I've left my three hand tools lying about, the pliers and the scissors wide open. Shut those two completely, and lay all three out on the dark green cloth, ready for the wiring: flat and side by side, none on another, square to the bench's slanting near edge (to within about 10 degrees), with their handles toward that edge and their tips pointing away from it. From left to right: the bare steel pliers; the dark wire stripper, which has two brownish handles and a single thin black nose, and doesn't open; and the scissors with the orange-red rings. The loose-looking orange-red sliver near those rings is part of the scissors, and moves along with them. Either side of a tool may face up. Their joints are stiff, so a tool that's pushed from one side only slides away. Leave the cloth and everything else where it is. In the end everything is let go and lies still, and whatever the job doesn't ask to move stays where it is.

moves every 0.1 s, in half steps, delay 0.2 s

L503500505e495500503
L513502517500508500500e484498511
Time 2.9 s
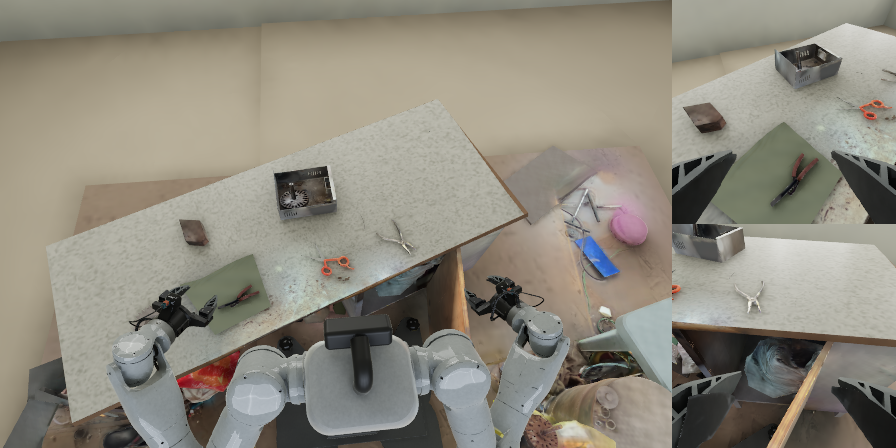C563 R606794344465558573589498545079e587771233 L408764331527559576594500466079e425758219

L532504534498516500500e465494522
L546508547498522500500e451490534
L561514556496526501500e441486544
L572522560493530503500e433480557
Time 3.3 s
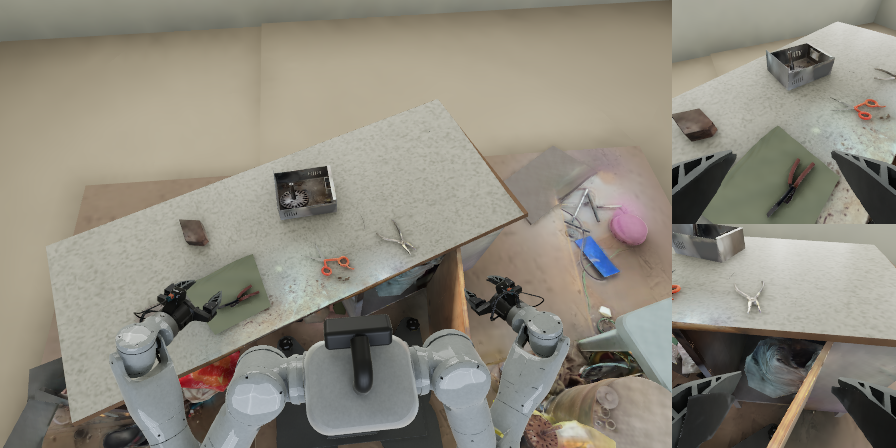C563 R606794344465558573589498545079e587771233 L413765337534560573590500457079e419756223

L583528558489536504500e427470568
L586538550484538507500e423460575
L584548542483536513500e428450582
L579558527481536517500e434440585
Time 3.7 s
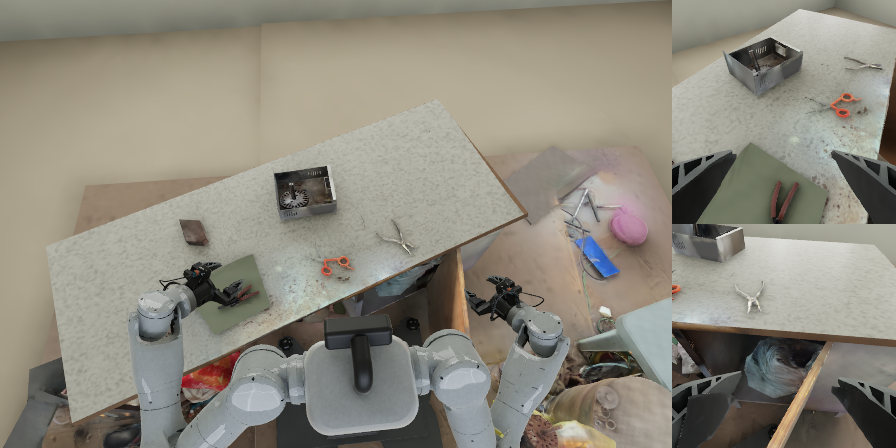C563 R606794344465558573589498545079e587771233 L429771349548566558578499437079e405750236

L567568512476534522500e441430589
L545576500473530528500e451420591
L523580488472526529500e462414585
L496580477474522534500e475410579
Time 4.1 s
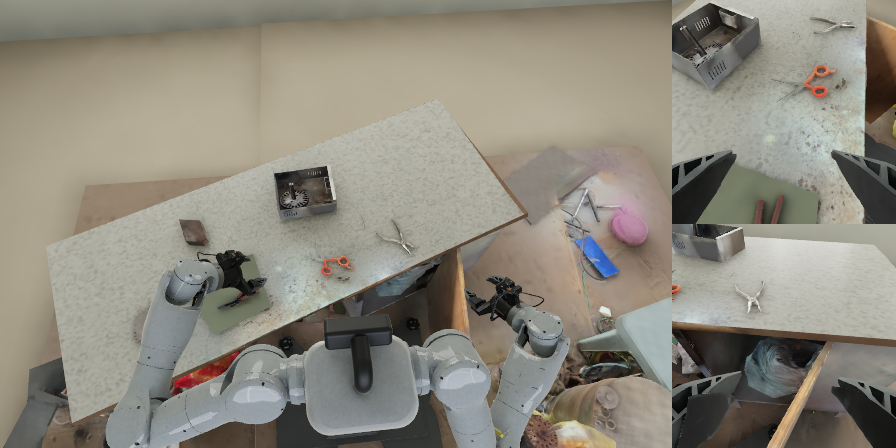C563 R606794344465558573589498545079e587771233 L443784352547581534560498420079e393736253

L473574471475518536500e487408571
L453564469477514538500e496412564
L437556468479510537500e504416558
L422540470483506536500e510420545
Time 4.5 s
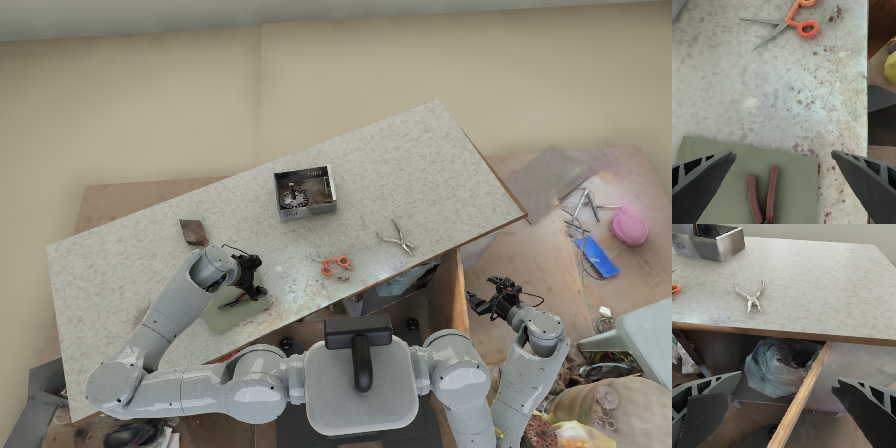C563 R606794344465558573589498545079e587771233 L437801346525596511549497413079e389716269

L421526473486502532500e514432537
L431516479489502528500e513446529
L444510486492500521500e513460521
L465504492496500511500e508476512
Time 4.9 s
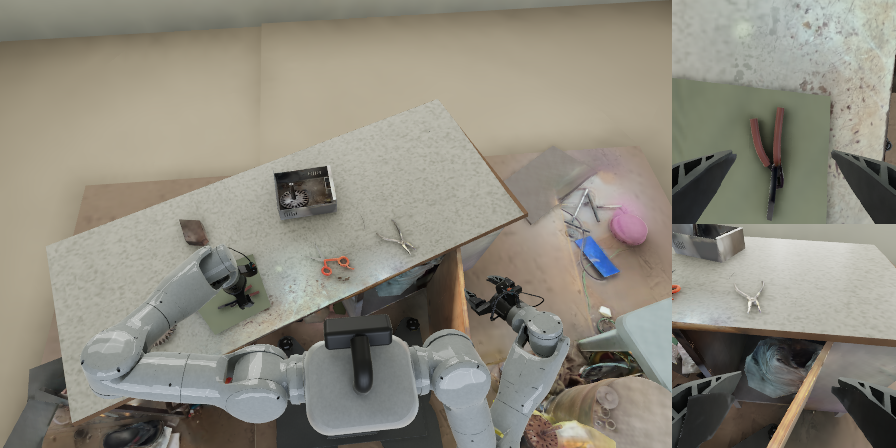C563 R606794344465558573589498545079e587771233 L424805342505600502547499412079e391704276

L487500496e503490505
hold
hold
hold
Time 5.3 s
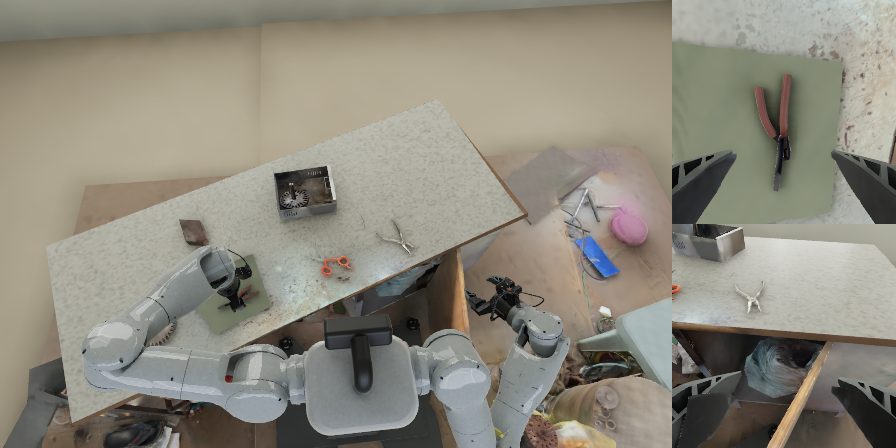C563 R606794344465558573589498545079e587771233 L420806341500600500548500412079e392700279

hold
L498512502e505492515
L495538505e515480541
L493560503e521478563
L494552499e520486557
L496526497e509496528
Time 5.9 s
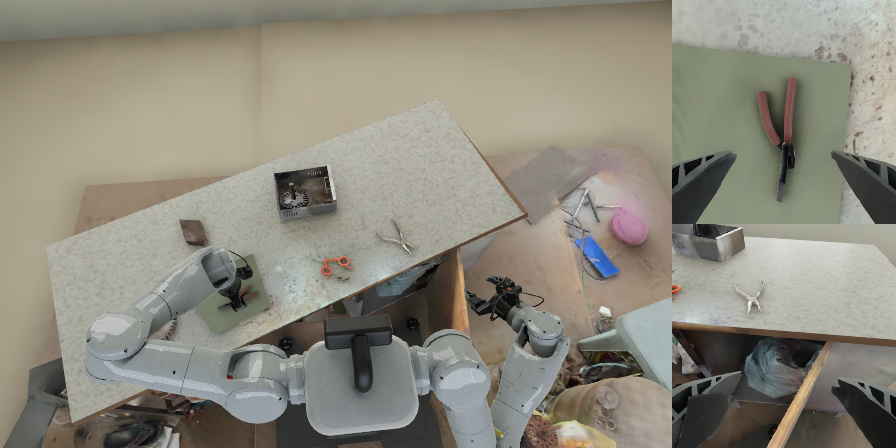C563 R606794344465558573589498545079e587771233 L420814342501600501548501412079e394697284

L498508500
hold
hold
hold
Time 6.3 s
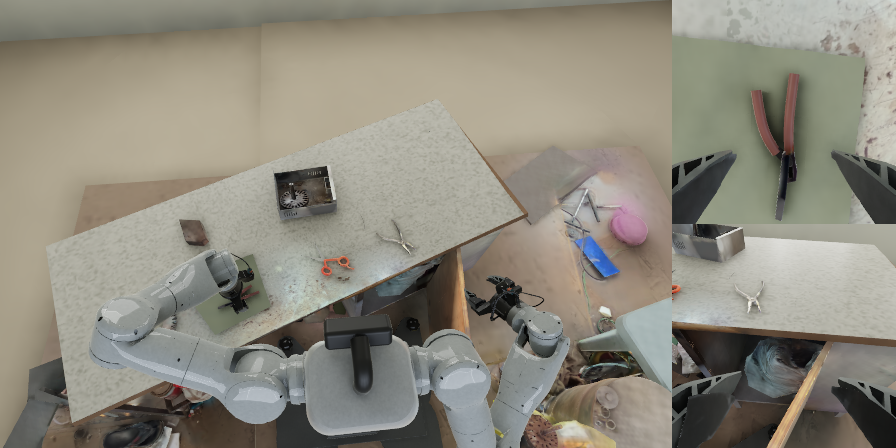C563 R606794344465558573589498545079e587771233 L420816342500600500547500412079e396696289

L498502502500500500467
L498504502500500500467
L500506500500500500481
L500506500
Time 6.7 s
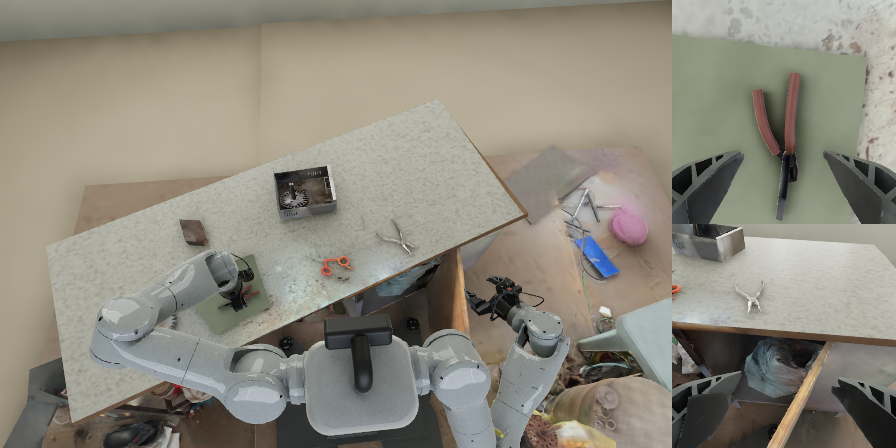C563 R606794344465558573589498545079e587771233 L419816342500600500548500412049e396696289

L500504500
L502504500
L502506500
L500506500
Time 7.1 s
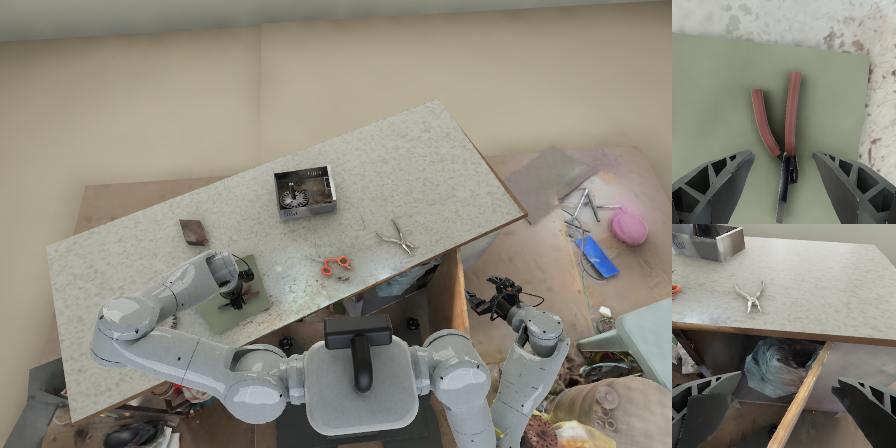C563 R606794344465558573589498545079e587771233 L419817342500600500547500412047e396697290

L500506500
L500504500
L500504500
L500506500
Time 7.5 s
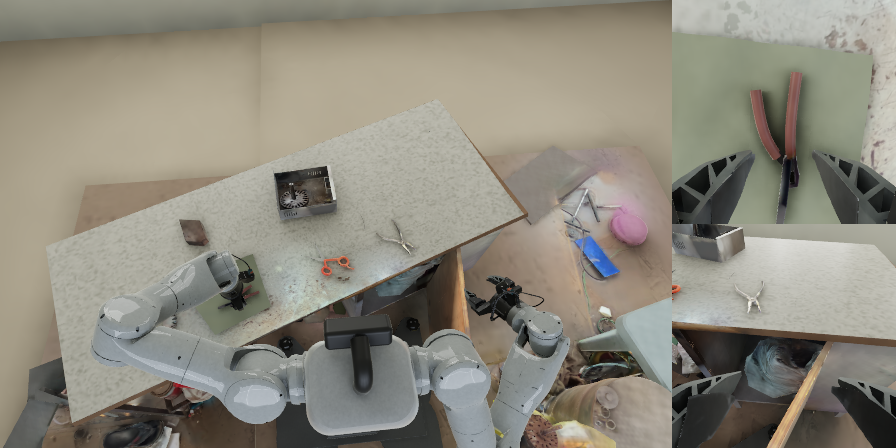C563 R606794344465558573589498545079e587771233 L419818342500600500547500412047e396697290

L500508500
L500506500
L500504500
L502504500
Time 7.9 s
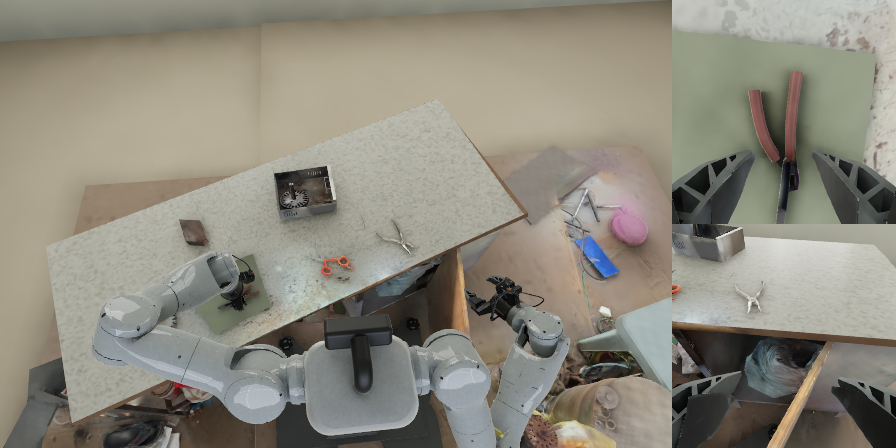C563 R606794344465558573589498545079e587771233 L419819342500600500547500412047e396698291

L502506500
L500506500
L500506500
L500504502
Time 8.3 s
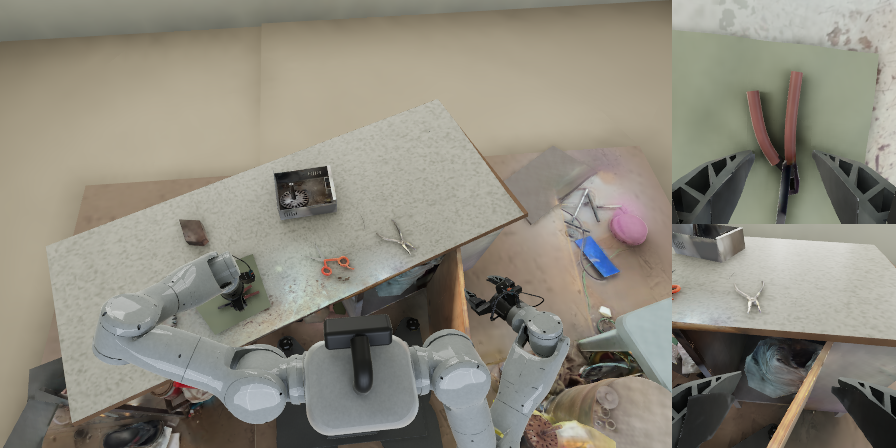C563 R606794344465558573589498545079e587771233 L419820342500600500547500412047e396698291

L500500500
hold
hold
hold
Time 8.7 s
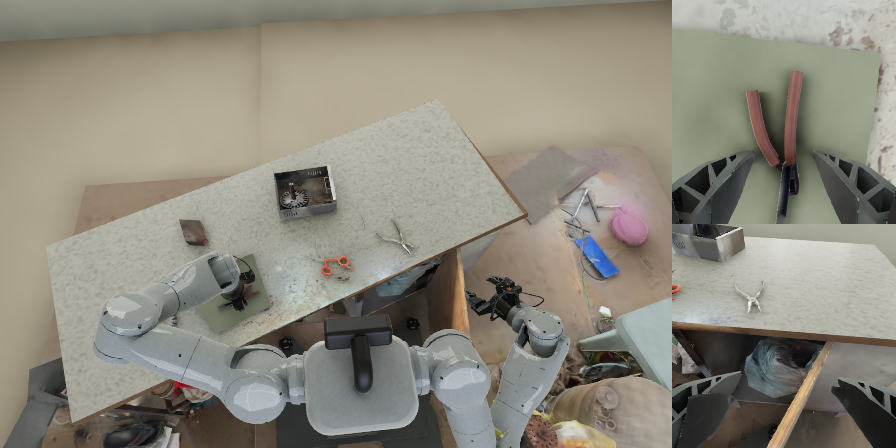C563 R606794344465558573589498545079e587771233 L419820342500600500548500412047e396698291

hold
L500498498
L500494498
L502494500500500500460
L500496502500500502460
L500498500500500502468
L500500500500500500478
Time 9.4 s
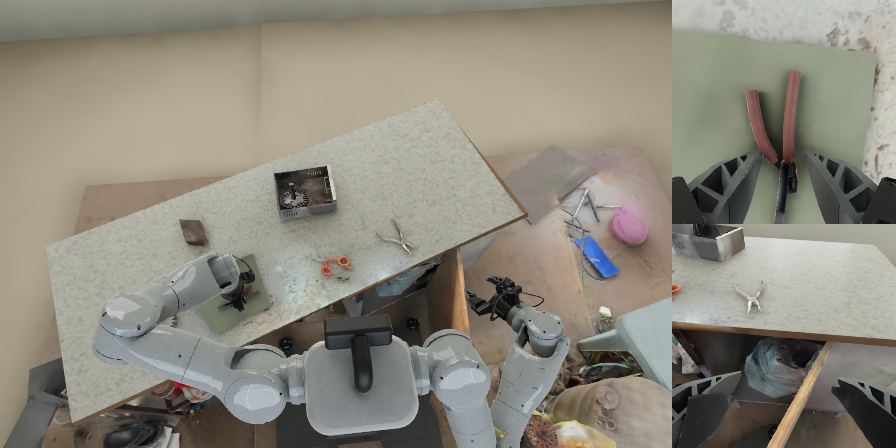C563 R606794344465558573589498545079e587771233 L419820342500600500547500412023e396698291

L500500500500500500478
L500500502500500500478
L500484502
L500468502
L499440504
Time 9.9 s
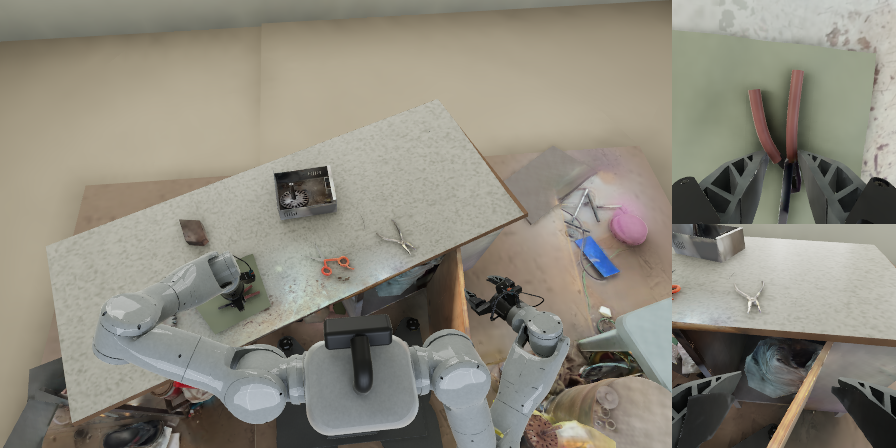C563 R606794344465558573589498545079e587771233 L420819342500600499548499412023e396697290

L500422502
L499448506502546500490
L497484506502594500490
L495500493498606502490
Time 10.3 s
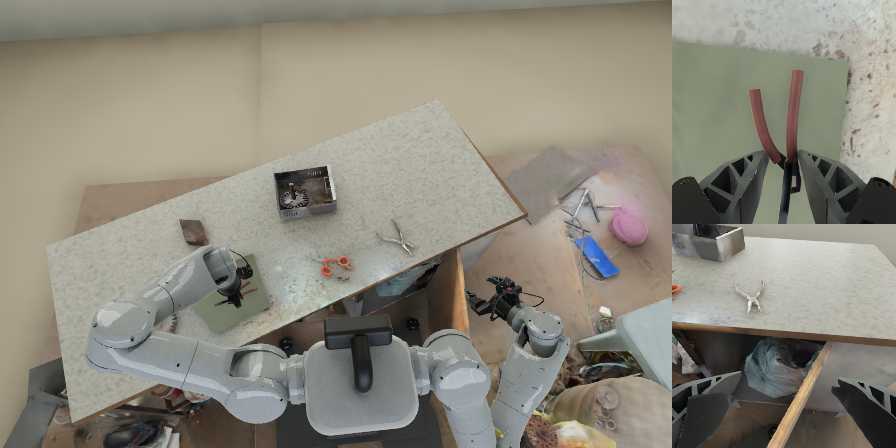C563 R606794344465558573589498545079e587771233 L420807343501600501534501406023e398690287

L497500493498604502490
L499500496498604502490
L499502496500604500490
L499502496500604500490
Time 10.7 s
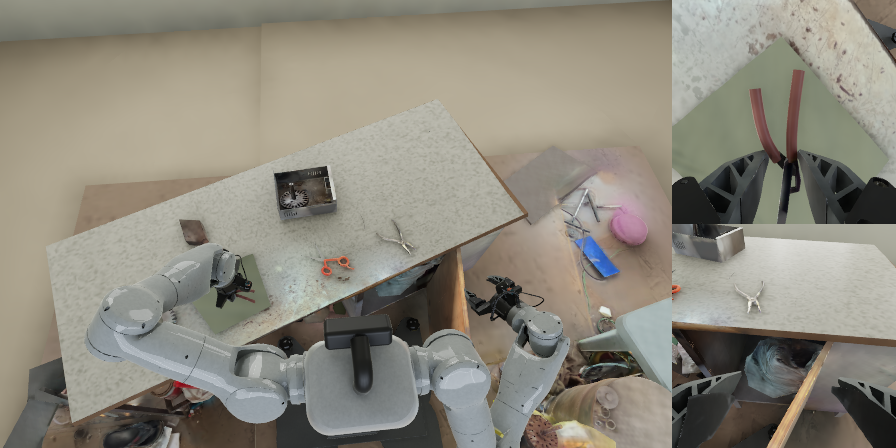C563 R606794344465558573589498545079e587771233 L420807343500600500455500411023e402683290

L499500494498604502490
L500498498498556500490
L502500498498510500490
hold
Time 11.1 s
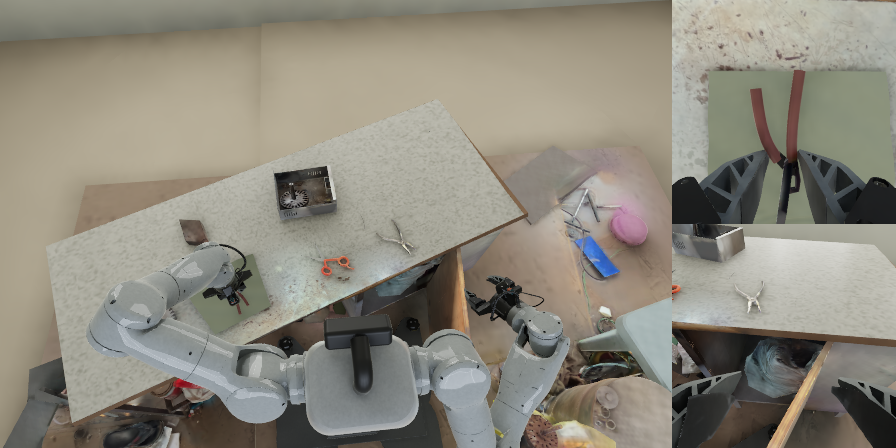C563 R606794344465558573589498545079e587771233 L420807342500600500410500457023e404681292

hold
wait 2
L484510501e491510494
L451530499502498498490e477528490
L442538494e477532490
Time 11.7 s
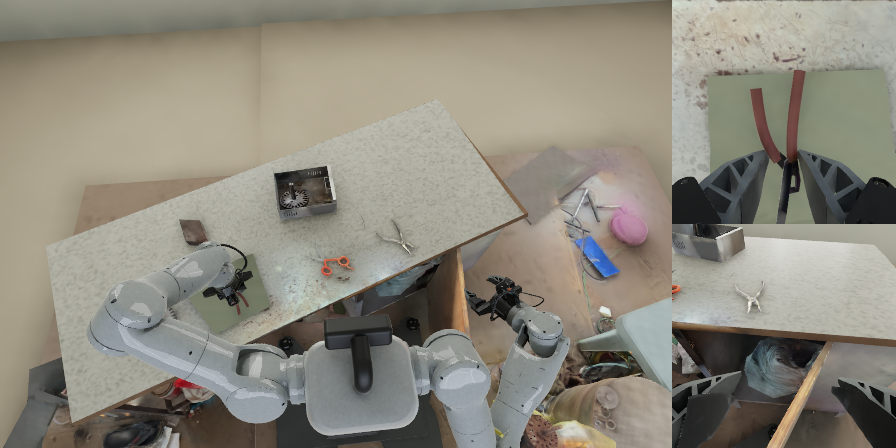C563 R606794344465558573589498545079e587771233 L418808342499600500409499457023e403683292

L465522492e489518496
L492506497
hold
hold
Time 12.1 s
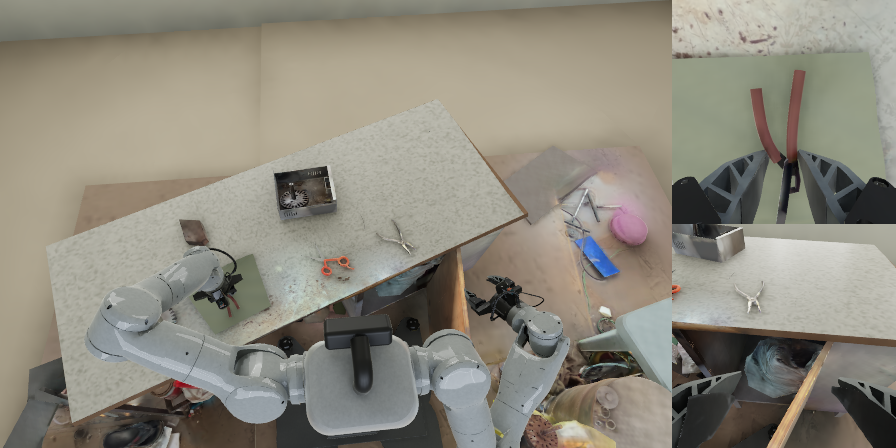C563 R606794344465558573589498545079e587771233 L411812342500600501410500456023e401687291

hold
L500512502
L499522506
L497528504
L500528502
L500522498
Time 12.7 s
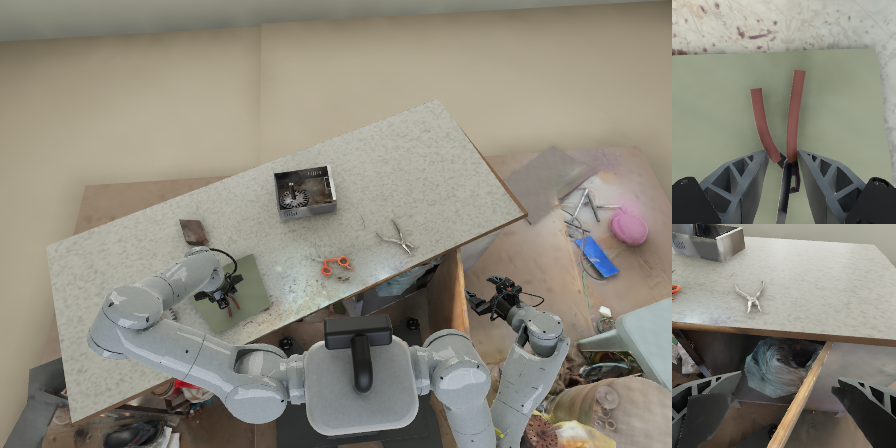C563 R606794344465558573589498545079e587771233 L411816342500600501410501456023e400688292

L500514500
L500506502500500502514
L500502502500500502513
L500500500500500500511
